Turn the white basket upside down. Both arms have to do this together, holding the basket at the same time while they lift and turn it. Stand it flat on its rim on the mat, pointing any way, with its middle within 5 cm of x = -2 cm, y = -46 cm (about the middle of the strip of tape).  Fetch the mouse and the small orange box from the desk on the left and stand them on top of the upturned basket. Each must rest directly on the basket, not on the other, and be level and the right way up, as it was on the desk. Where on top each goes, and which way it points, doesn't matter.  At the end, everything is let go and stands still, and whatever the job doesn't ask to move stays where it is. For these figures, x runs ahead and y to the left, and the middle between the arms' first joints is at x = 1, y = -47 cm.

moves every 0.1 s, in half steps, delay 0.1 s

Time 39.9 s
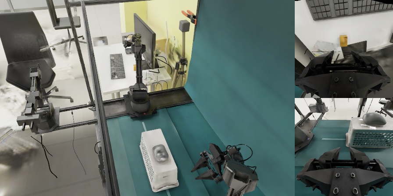C540 R557733378414544475472500596033 L483734661499600505495495600071

L485492509
L488490501
L488490499
L486490497
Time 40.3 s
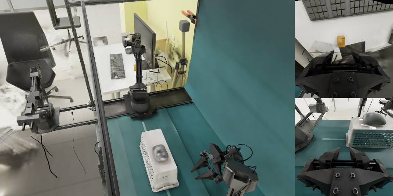C540 R557733378414544475472500596033 L483734662499600504495496600071

L488490497
L488488497
L488488499
L488488497
L488492497
L490492497
L490492497
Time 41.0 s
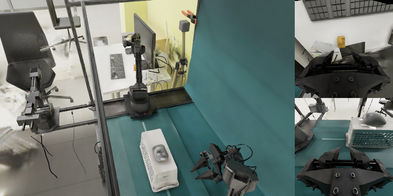C540 R557733378414544475472500596033 L482734662499600504494496600071

L492492498
L492492498
L492492498
L492492498
L494492498
L496494498
L498492498
L498492498
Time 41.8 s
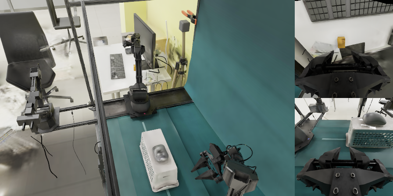C540 R557733378414544475472500596033 L481734661499600504493496600071

L498492498
L498494498
L498490500
L500492500
L498492500
L498492500
L498492500
L498490500
L496514498500498500493
L494536496496498500493
L494558494492500500495
L494578494488500499500
L496586494488500499500
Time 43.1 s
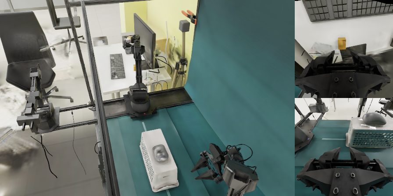C540 R557733378414544475472500596033 L481740661499600501493499600064

L498584494492500500500
L498570496
L498562496
L498548496
